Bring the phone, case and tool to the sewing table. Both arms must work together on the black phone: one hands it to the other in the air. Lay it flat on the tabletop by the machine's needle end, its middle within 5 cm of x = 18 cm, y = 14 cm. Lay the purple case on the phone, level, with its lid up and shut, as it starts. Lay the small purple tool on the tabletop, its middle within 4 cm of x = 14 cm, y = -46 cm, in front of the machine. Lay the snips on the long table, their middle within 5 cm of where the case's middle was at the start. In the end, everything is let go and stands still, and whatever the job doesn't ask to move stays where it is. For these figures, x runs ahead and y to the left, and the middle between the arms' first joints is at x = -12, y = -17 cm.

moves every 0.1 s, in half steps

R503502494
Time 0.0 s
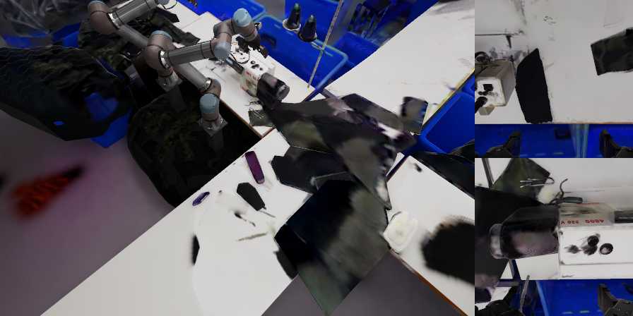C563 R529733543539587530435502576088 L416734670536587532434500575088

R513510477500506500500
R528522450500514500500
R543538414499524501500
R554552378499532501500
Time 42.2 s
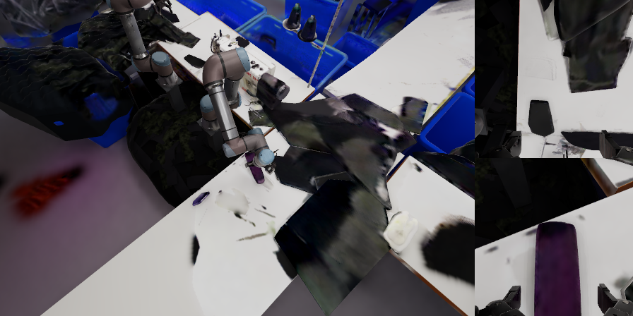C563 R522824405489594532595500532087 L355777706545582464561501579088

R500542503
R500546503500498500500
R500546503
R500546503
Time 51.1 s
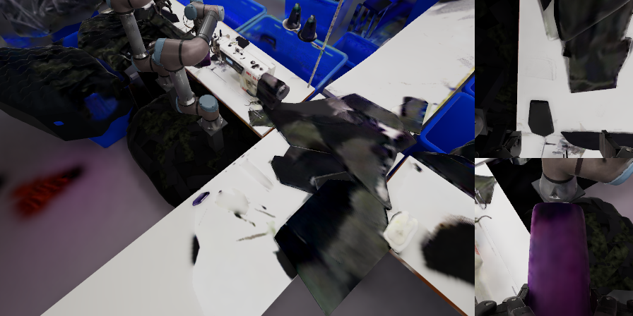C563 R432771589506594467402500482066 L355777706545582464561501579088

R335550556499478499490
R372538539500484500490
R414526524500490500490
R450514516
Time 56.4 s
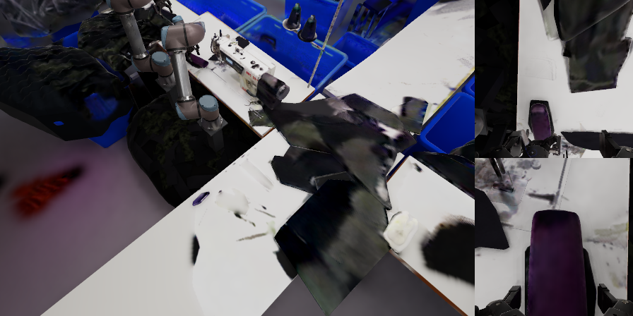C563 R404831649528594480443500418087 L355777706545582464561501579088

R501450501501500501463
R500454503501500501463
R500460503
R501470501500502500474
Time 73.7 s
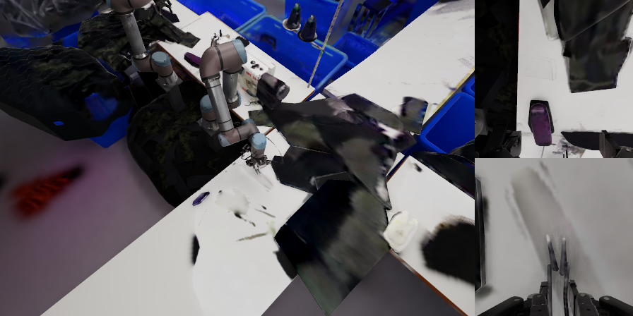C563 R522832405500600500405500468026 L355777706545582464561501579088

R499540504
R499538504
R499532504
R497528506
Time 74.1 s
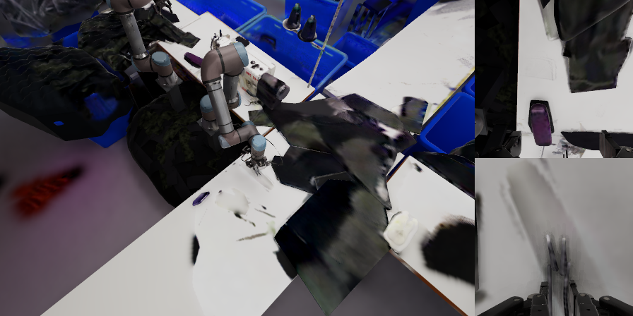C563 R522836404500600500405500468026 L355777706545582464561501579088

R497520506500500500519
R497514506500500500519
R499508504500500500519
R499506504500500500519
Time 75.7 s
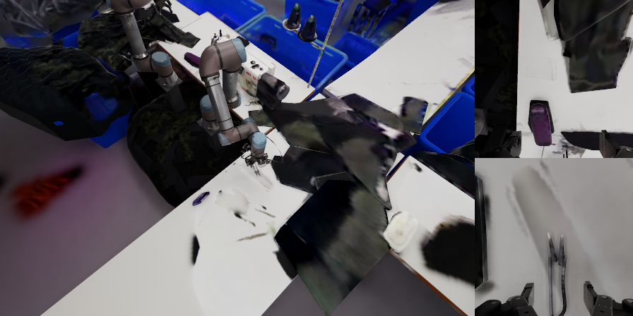C563 R522830405500600501405500468060 L355777706545582464561501579088

R501488499
R501492499
R501494499
R501494499
R501494499
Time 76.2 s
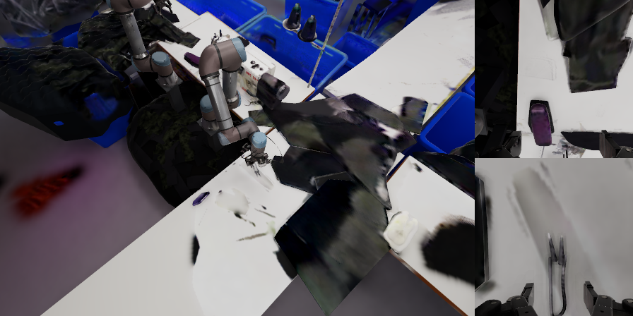C563 R522829405500600501405500468060 L355777706545582464561501579088

R501496499
hold
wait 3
R491500489500504500500
R466498454500518500500
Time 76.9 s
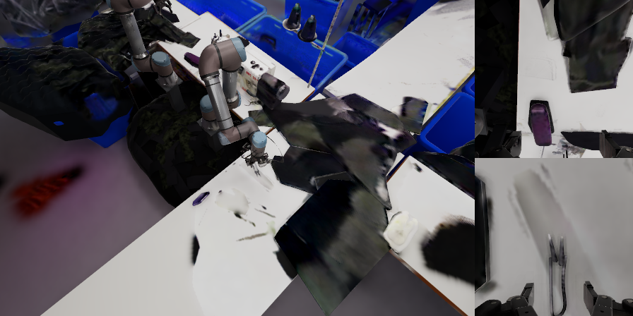C563 R522828405500600500405500468060 L355777706545582464561501579088

R428494407500536500500
R377490354500560500500
R321488311500582500500
R343490343500568500500
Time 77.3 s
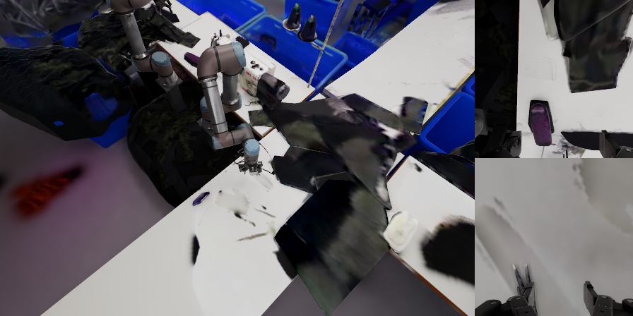C563 R510827389500600500401500489060 L355777706545582464561501579088

R300490330500580500500
R259488327500590500500
R298492364501572499500
R258490366501582499500
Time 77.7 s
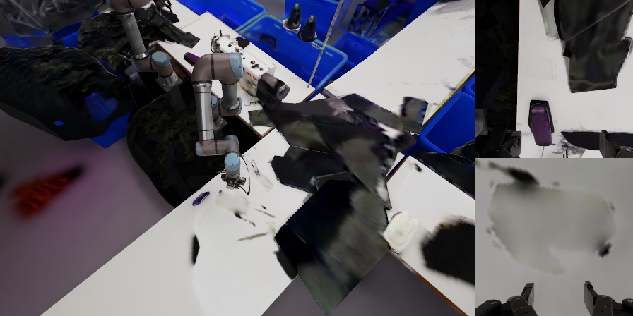C563 R485825370500600500403500523060 L355777706545582464561501579088

R318494408503560500500
R287494409501568501500
R271494419501570501500
R267494429500568500500
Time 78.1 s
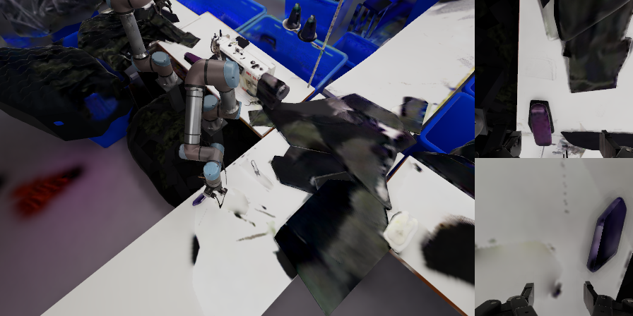C563 R460824358500600500413500549060 L355777706545582464561501579088

R302496448500558500500
R360498467500540500500
R416500484500524500500
R455502493501512499500
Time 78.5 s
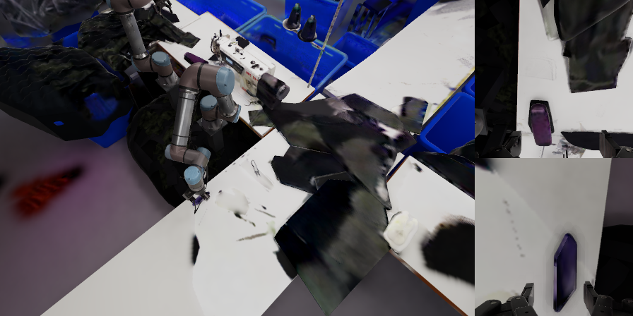C563 R441823353500600500424500565060 L355777706545582464561501579088

R477504498
R489504500
R494504500
R497504500
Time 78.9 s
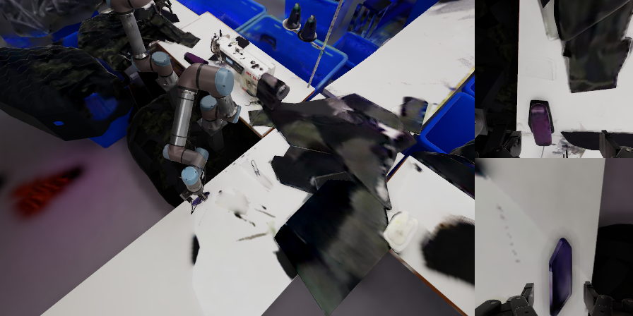C563 R439823352500600500425500566060 L355777706545582464561501579088

hold
hold
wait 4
R501508501
R499516501
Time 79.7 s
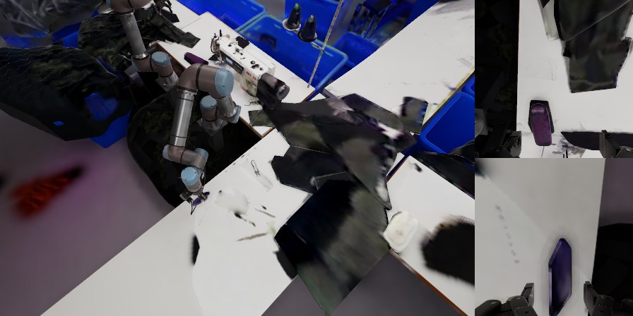C563 R439824352501600500425500566060 L355777706545582464561501579088

R497526503
R496534504
R495538506
R493540507
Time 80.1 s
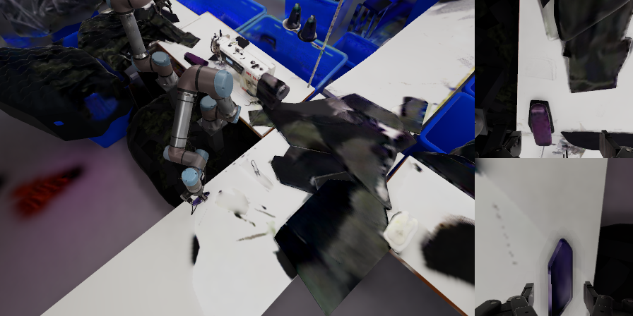C563 R439827352501600500425500566060 L355777706545582464561501579088

R495542506
R495544506
R496544504
R497544503
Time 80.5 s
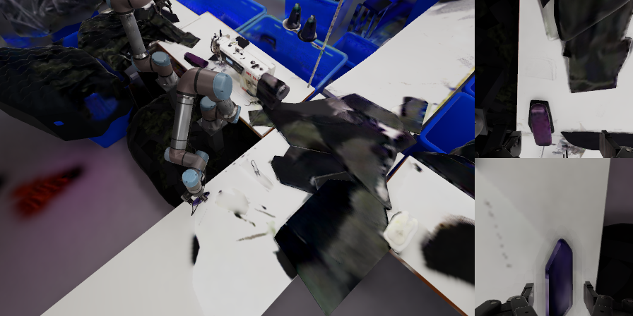C563 R438832353501600500425500566060 L355777706545582464561501579088

R497542503
R499538501
R499532501
R499526501
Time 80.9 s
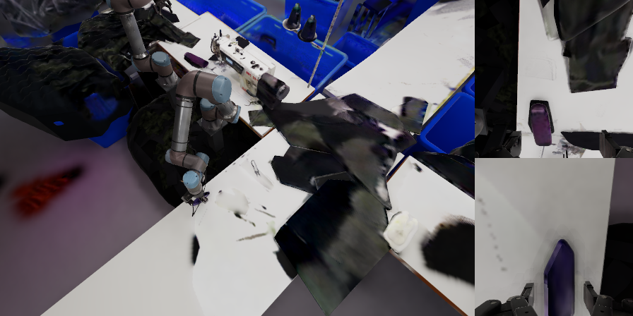C563 R438836353501600500425500566060 L355777706545582464561501579088

R500520503500500500460
R500514503500500500460
R500510503500500500460
R500506503
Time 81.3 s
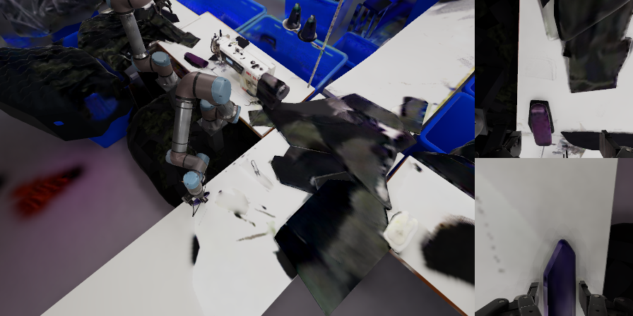C563 R438838353500600500425500566049 L355777706545582464561501579088

R500504503500500500460
R500502503501500501463
R500502503501500501463
R500502503501500501463
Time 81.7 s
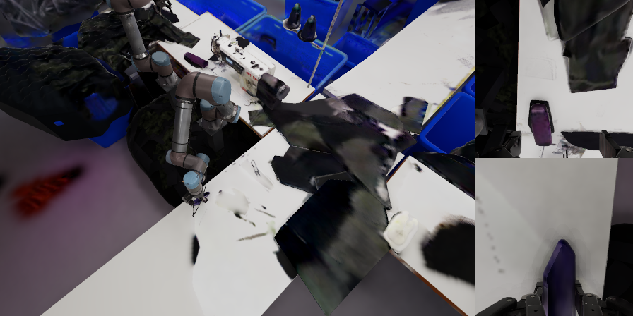C563 R438838353500600500425500566037 L355777706545582464561501579088

R500494503
R500486503
R500474503
R500464503
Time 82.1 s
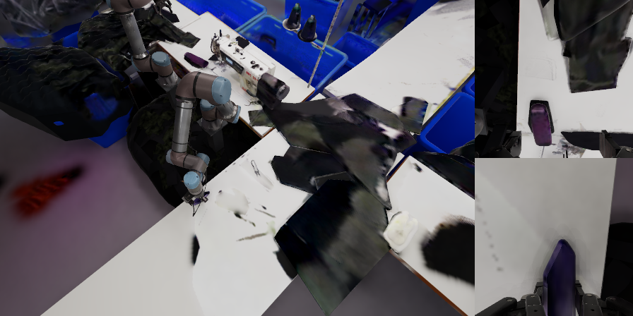C563 R438838354500600501425499566037 L355777706545582464561501579088

R499456499
R498452496
R498450496
R498450496
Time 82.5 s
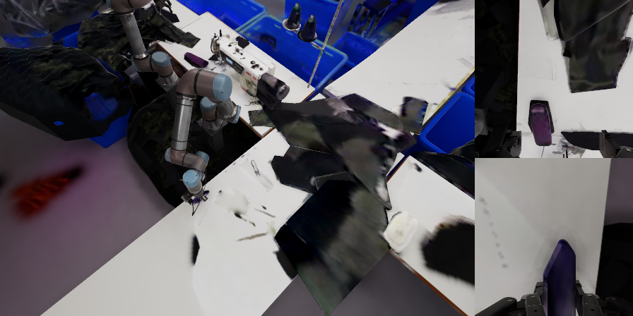C563 R438833354500600501425499566037 L355777706545582464561501579088

R500456497
R499460499
R499470499
R499478499
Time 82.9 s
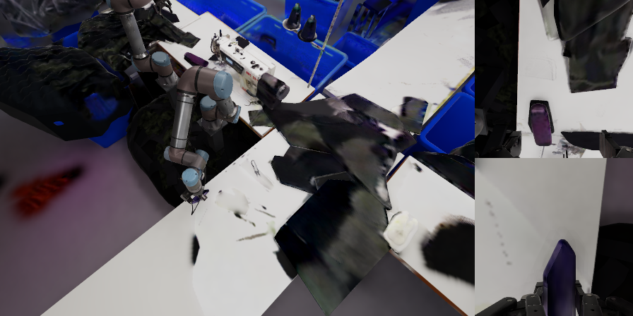C563 R438829354500600501425499566037 L355777706545582464561501579088

R500486497
R500490497
R500492497
R500496497
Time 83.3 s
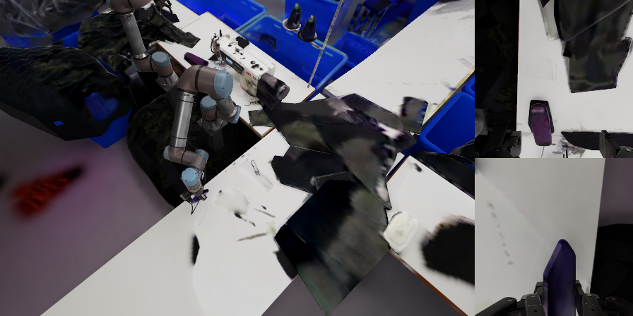C563 R438827353500600501425500566037 L355777706545582464561501579088

hold
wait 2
R515494514500498500490
R552472547500492500490
R603446600500486500490
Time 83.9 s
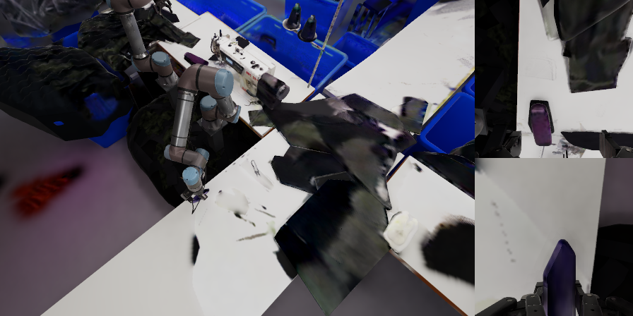C563 R439826354500600500424500566037 L355777706545582464561501579088

R656424664500478500490
R634436646500482500490
R654436689500476500490
R656446722500474500490
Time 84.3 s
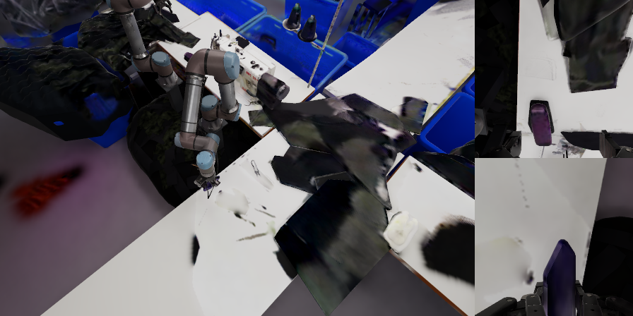C563 R457817373500600500419500558037 L355777706545582464561501579088

R624462683501478499490
R620474702501476499490
R602488692501478499490
R583496666500482500490
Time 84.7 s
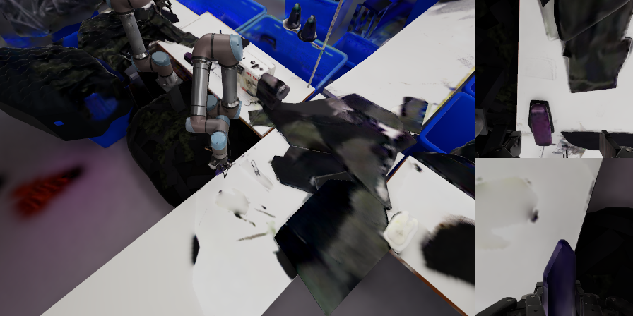C563 R471812393500600500414500551037 L355777706545582464561501579088

R556500621500488500490
R535504577500492500490
R517504543
R506504522
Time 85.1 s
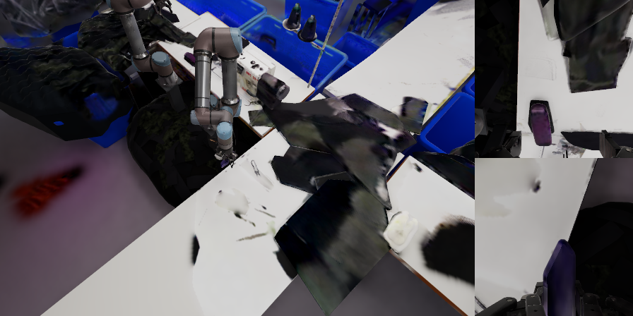C563 R478812407500600499411500546037 L355777706545582464561501579088

R503504511
R502504507
R502504504
hold
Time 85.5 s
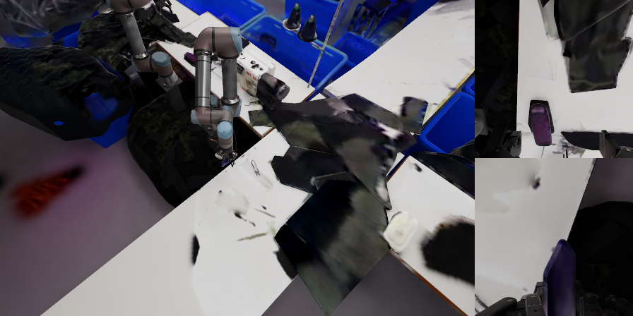C563 R478812409500600499411500546037 L355777706545582464561501579088

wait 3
R504500501
R519502509500494500490
R539504523500486500490
R563506541500476500490
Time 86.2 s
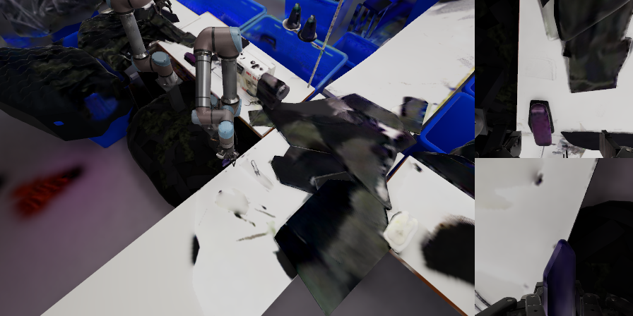C563 R480813410500600500410500544037 L355777706545582464561501579088

R590508562500464500490
R613510584500454500490
R631512609500442500490
R641514636500434500490
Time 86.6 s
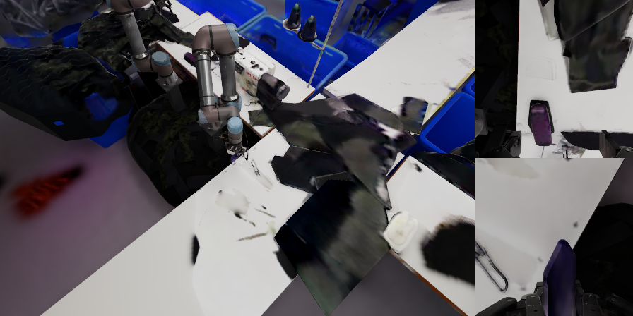C563 R493814419500600500404500527037 L355777706545582464561501579088

R645516661500426500490
R641518688500420500490
R631522711499414499490
R616524733499408499490
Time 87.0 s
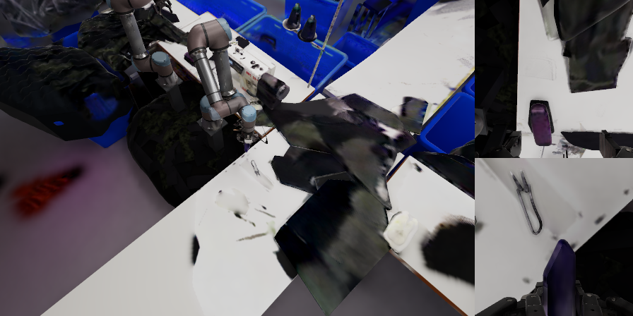C563 R511817441500600500400500494037 L355777706545582464561501579088

R580518683499428499490
R564518695500426500490
R546520705500424500490
R529522728500416500490
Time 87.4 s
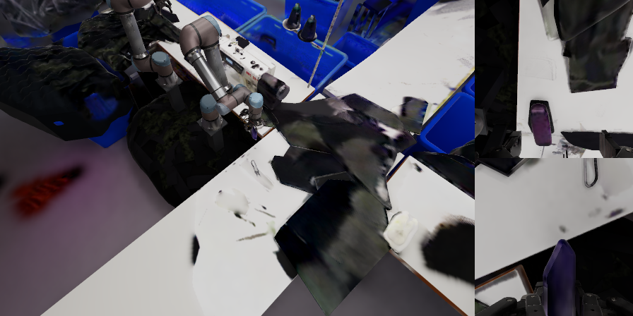C563 R520819465500600500407500463037 L355777706545582464561501579088

R510526746500408500490
R485526749500404500490
R460526743500404500490
R440526730500406500490
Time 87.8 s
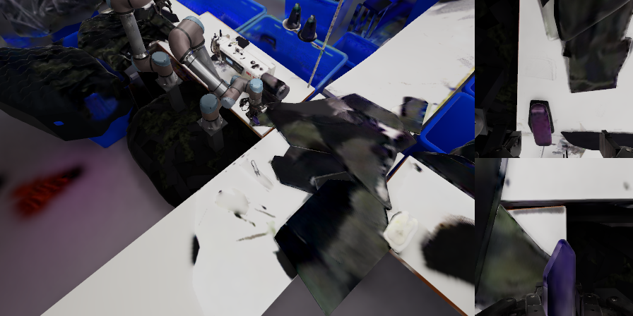C563 R520822491500600500425500434037 L355777706545582464561501579088

R421526712500410500490
R411526691500416500490
R403524667500422500490
R402522641500430500490
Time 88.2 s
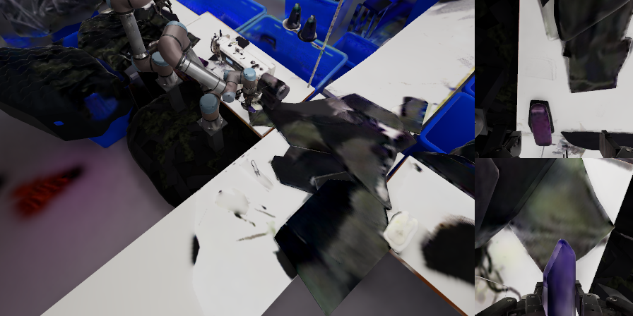C563 R510826519499600500458500409037 L355777706545582464561501579088

R406518617501438499490
R416516594501448499490
R430512571501458499490
R448508550499470499490
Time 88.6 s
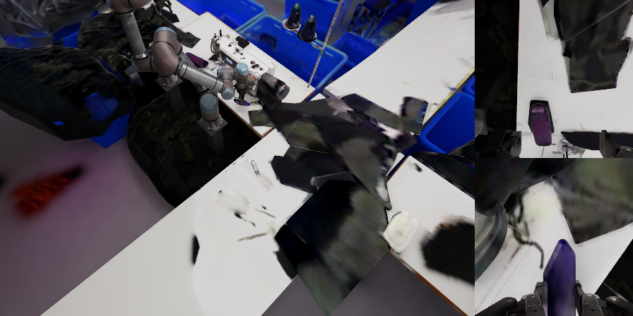C563 R499828531499600500480500402037 L355777706545582464561501579088

R468506531499480499490
R481502518499488499490
R492500509
R496500504
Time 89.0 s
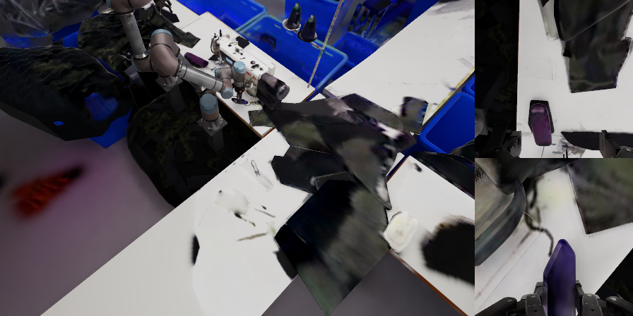C563 R496828534500600500487500401037 L355777706545582464561501579088

hold
hold
hold
R501508499
R501518499
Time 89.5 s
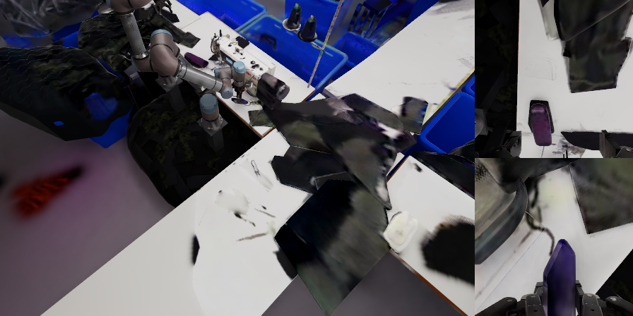C563 R496828534500600500487500401037 L355777706545582464561501579088

R501530499
R500538500
R500542500
R500542500
